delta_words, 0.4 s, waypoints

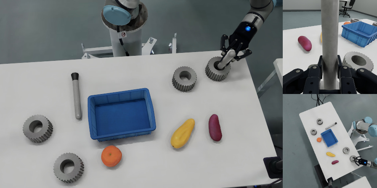R 342 837 574, -58 27 -77, -81 -13 57, 25. Camera 966, 1 89 45, 100 -1 0

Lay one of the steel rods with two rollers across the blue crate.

R left 1 down 19 tipaway 3 tipright 1 close 24
